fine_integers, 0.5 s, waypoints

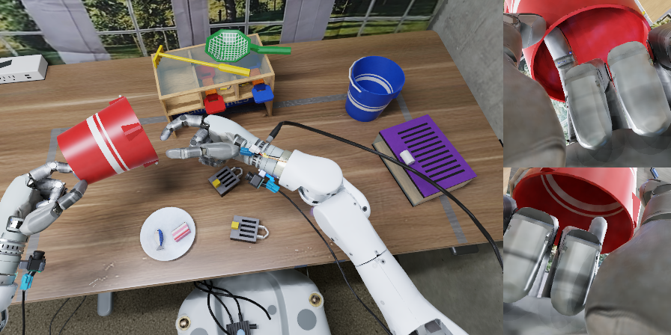R 486 108 267, -28 96 -1, -92 -26 30, 37, tips -59 -139 234, -56 -186 236, -23 -143 136, -2 -144 133, 17 -150 125. L 453 264 253, 26 -95 -18, 96 28 -8, 0, tips -71 157 213, -71 166 214, -45 148 126, -24 151 123, -4 157 116. Camera 158 3 772, 46 -6 -89, -15 -99 -1
48614,10789,26748,-12960,13201,16204,3696,-5905,-13863,23408,-5566,-18612,23556,-2318,-14250,13626,-222,-14422,13302,1748,-15019,12520,45273,26427,25266,10663,15277,-9959,9,-7061,15725,21271,-7130,16582,21414,-4491,14802,12576,-2409,15057,12313,-445,15683,11582

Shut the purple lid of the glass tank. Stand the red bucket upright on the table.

48774,11788,26640,-13260,12996,16354,3570,-5906,-13862,23408,-5567,-18614,23556,-2318,-14250,13626,-222,-14422,13302,1748,-15019,12520,45163,26302,25122,10604,15275,-9986,0,-7066,15712,21280,-7132,16588,21417,-4492,14804,12572,-2409,15057,12313,-445,15684,11582
